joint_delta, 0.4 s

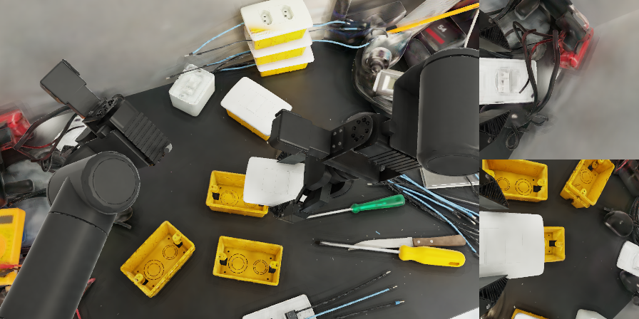R joints -45 -47 58 -118 -57 66 3, 414 -63 112, 23 45 -86, 88 -47 0, 81. L joints -45 23 -53 -74 92 13 75, 617 221 100, 54 37 -76, 57 -82 0, 75. Camera 164 91 865, 38 -13 -92, -33 -94 0

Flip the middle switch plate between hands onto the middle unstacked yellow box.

R484555513545515510494488 L500479491560481485455489
